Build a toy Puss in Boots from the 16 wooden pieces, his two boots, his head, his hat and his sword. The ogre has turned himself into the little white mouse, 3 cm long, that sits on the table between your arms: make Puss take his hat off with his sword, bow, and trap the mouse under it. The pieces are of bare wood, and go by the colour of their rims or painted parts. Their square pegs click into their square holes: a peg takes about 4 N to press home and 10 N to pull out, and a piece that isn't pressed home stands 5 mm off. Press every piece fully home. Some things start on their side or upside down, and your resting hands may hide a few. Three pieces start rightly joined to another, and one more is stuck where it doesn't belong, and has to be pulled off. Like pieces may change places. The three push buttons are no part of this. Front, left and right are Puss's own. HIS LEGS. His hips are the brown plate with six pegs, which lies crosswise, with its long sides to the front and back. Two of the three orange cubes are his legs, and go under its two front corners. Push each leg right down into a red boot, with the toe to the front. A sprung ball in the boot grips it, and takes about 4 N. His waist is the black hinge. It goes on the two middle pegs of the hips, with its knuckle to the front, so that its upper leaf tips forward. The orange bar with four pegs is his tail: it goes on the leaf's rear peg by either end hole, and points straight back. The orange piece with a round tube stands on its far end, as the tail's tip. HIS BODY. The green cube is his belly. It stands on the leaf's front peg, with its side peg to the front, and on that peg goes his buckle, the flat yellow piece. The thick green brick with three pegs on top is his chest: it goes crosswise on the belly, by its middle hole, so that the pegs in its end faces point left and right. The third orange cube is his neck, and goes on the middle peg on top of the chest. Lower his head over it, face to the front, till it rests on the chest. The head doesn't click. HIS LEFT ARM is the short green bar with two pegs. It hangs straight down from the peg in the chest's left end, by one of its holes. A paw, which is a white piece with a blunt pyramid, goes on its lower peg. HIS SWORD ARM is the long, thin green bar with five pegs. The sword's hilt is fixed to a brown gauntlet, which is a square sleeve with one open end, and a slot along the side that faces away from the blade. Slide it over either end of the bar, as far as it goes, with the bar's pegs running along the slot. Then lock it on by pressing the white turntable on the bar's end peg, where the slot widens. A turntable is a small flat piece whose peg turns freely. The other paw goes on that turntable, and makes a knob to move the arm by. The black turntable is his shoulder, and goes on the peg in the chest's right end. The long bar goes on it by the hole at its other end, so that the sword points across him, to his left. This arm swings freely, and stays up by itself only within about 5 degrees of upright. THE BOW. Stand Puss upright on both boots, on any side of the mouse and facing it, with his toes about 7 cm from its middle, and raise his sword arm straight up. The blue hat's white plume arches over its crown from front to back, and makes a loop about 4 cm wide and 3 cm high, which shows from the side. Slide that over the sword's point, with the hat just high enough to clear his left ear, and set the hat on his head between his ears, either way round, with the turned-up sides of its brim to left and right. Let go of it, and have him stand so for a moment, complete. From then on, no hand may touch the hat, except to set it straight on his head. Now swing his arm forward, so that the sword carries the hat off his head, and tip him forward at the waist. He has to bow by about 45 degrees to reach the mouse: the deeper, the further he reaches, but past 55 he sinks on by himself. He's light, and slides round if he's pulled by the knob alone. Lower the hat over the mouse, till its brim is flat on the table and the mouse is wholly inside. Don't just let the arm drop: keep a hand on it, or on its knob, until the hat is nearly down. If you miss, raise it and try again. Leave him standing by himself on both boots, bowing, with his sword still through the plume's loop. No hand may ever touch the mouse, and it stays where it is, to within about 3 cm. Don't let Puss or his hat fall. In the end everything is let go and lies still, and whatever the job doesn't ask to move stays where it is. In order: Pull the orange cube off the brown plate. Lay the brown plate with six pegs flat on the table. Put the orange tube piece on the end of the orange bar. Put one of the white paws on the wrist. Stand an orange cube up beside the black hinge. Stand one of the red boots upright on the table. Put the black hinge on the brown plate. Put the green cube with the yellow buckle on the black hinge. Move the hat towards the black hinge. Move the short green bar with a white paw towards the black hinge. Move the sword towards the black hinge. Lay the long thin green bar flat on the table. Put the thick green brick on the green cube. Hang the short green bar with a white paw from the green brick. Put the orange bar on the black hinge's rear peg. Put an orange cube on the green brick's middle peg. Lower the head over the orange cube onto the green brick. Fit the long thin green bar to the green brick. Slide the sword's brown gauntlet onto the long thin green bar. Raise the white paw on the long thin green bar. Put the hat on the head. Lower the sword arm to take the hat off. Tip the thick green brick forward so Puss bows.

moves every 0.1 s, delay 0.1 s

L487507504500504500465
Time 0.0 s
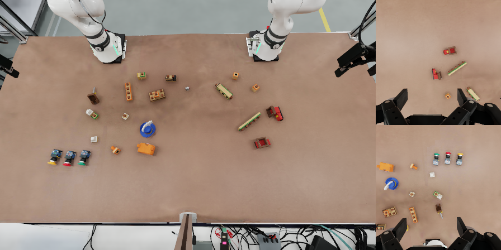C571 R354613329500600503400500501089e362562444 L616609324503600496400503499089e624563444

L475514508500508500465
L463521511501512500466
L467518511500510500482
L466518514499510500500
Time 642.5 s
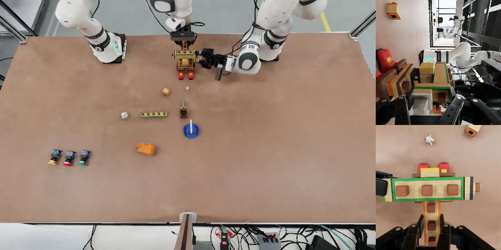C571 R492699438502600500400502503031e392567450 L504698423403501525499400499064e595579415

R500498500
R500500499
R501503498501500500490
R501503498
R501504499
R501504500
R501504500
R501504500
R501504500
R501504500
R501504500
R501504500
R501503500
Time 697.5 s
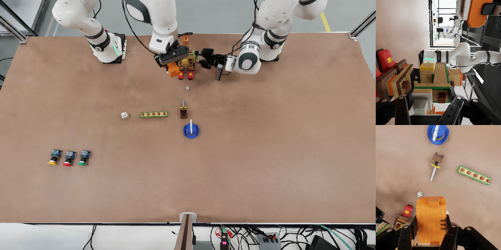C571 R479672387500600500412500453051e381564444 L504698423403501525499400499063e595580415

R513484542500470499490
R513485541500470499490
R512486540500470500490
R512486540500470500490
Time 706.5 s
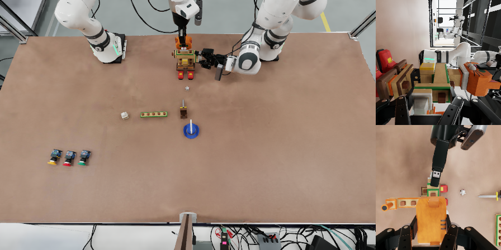C571 R492673423505600498497498400051e380563451 L504698423403501525499400499063e595580415

R501504500
R501504500
R501504500
R501504500
R501504500
R501504500
R501504500
R501504500
R501504500
R501504500
R501504500
R501504500
R501504500
R500505500
R500504499
R500499499
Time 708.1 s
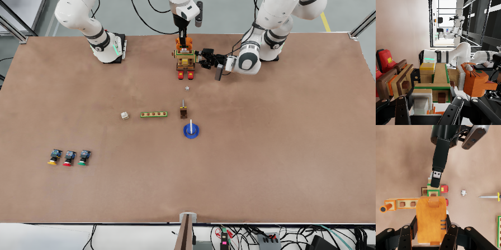C571 R492677423503600498497499400051e381564450 L504698423403501525499400499063e595580415

R499493499
R499489499
R499487499
R499487499
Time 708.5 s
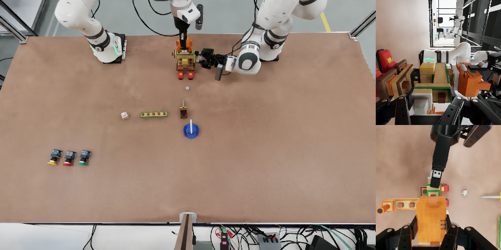C571 R492678423503600499497499400051e382564450 L504698423403501525499400499063e595580415

R499487499
R499489500
R499491500
R499495500
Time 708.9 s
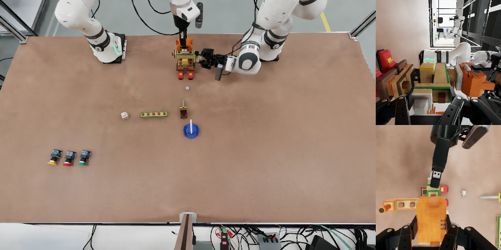C571 R492676423504600498497498400051e381564450 L504698423403501525499400499063e595580415

R499498500
hold
R499502500
R499503500
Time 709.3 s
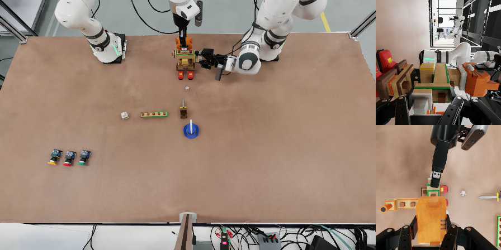C571 R492675423504600498497498400051e380564450 L504698423403501525499400499063e595580415

R499503500
R499502500
R499502500
R499502500
R499502500
R499502500
R499502500
R500502500
R500502500
R500505500
R500508500
R500512500
R500515500
R500515500
R500517500
R500518500
R500517500
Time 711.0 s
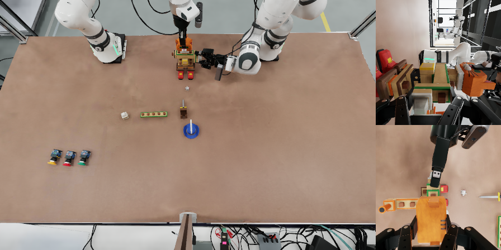C571 R492677423504600498497498400051e381564450 L504698423403501525499400499063e595580415

R500514500
R500512500
R500512500
R499512501
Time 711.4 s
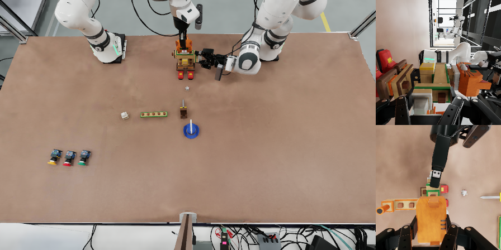C571 R492678423504600498497498400051e382564450 L504698423403501525499400499063e595580415

R499513501
R498513501
R498512501
R498511501
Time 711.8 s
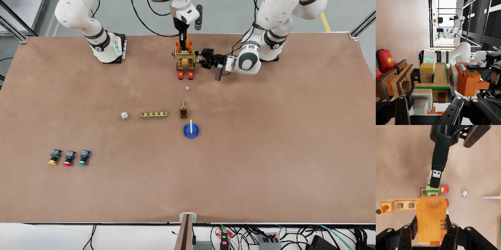C571 R492679423504600498497498400051e382564450 L504698423403501525499400499063e595580415

R498510501
R498510501
R498509501
R499507500
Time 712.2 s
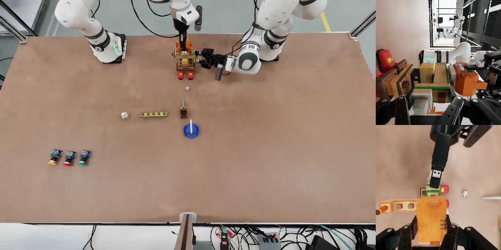C571 R492681423505600498497498400051e382564450 L504698423403501525499400499063e595580415

R498504500
R498504500
R498504500
R498504500
R498504500
R498504500
R498504500
R498504500
R498504500
R498504500
R499503500
R500501500
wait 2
R500501500500500500514
R500501500500500500513
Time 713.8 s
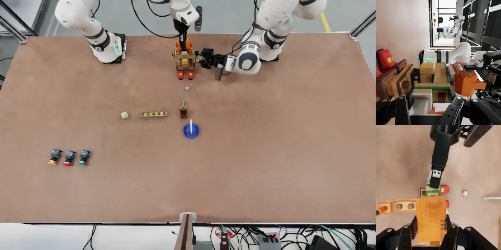C571 R492681423505600498497498400051e383564450 L504698423403501525499400499063e595580415

R500501500500500500513
R501500500500500500507
R506494500
R507491501
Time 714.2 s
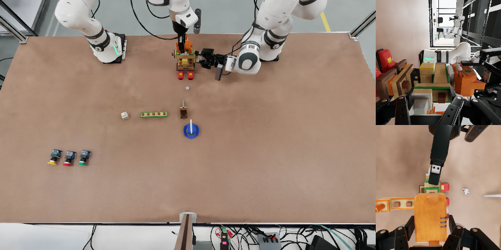C571 R490683423503600499497499400063e383564450 L504698423403501525499400499063e595580415

R508491501
R507491500
R505493500
R502496500
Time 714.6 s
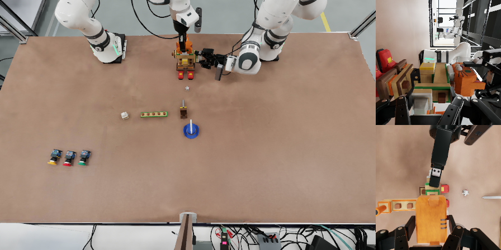C571 R492681423504600498497498400063e383564450 L504698423403501525499400499063e595580415

R500498501
R498493501
R498487501
R497488501
